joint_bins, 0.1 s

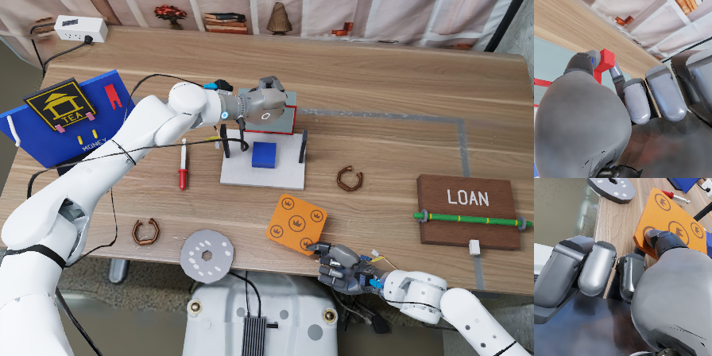R joints -86 -66 -3 -125 116 -34 -22, 344 -102 80, 29 96 7, 17 -12 98, 2, tips -52 -159 225, -53 -168 225, -28 -136 138, -7 -141 132, 7 -153 121. L joints -3 36 66 -81 129 -26 31, 708 14 182, 94 -3 -34, -3 -100 0, 14, tips -60 155 218, -61 180 218, -32 148 126, -15 158 120, 5 161 111. Camera 110 -17 1036, 39 2 -92, 5 -100 0

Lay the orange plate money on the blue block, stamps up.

157 141 108 139 132 118 118 0 128 128 128 128 128 128 128 128 128 128 128 128 128 128 128 128 128 128 128 128 128 128 28 128 128 128 128 128 128 128 128 128 128 128 128 128 128 128
